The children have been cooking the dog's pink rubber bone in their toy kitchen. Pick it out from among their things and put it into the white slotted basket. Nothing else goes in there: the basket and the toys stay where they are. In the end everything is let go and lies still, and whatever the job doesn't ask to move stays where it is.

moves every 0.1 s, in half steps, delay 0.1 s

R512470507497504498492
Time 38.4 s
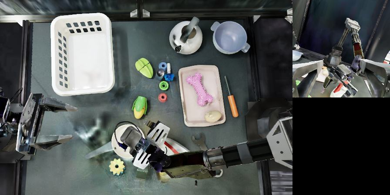C581 R496700253461582542445516418063 L458641258599488504500533594064

R527440517491510496492
R554416535482520494495
R575408550475530494500
R582432557475532494500
R577454551478528496500
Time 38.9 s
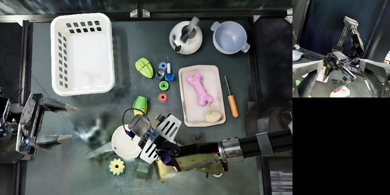C581 R508688260473589537435512425056 L458641258599488504500533594064

R573466546481524496500
R551476532487516498500
R549482531487516498500
R558488535484518495500
R570488544482520494500
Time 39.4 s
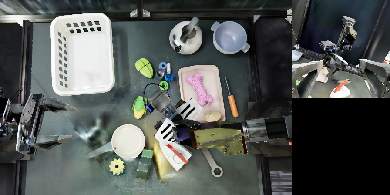C581 R523685268484595528425506434056 L458641258599488504500533594064

R550488537487518498500
R551494532487516498500
R558496532484516495500
R570498544482522494500
R551498535487518498500
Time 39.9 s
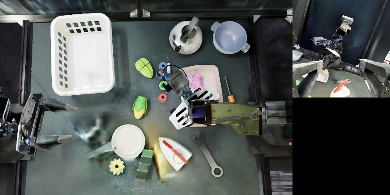C581 R536684277491598519417503444056 L458641258599488504500533594064

R552506533486518495500
R553510529486516495500
R552512533486518495500
R545508530487516498500
R527504517491510499500
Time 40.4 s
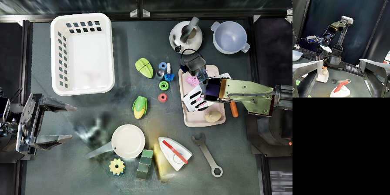C581 R547687283496599510412502453056 L458641258599488504500533594064

R522508514494508501500
R519510511497504500500
R516512512497504500500
R515510511
R513508509497504500500
